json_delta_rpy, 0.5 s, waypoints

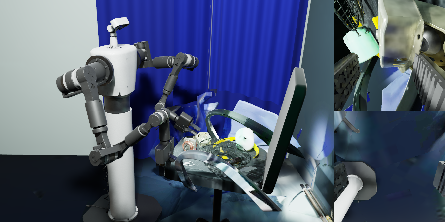R 483 -428 101, 2 1 -100, -1 -100 -1, 80. L 494 117 76, 88 5 -47, -45 42 -79, 48. Camera 946 -1679 884, -32 88 -34, 94 34 0

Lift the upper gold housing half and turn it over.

{"right": {"position": {"x": 0.0, "y": 0.0, "z": -0.1}}, "left": {"position": {"x": 27.3, "y": 7.1, "z": -18.4}, "rotation": {"roll": -0.8, "pitch": 1.6, "yaw": -3.7}, "grip": 0.06}}
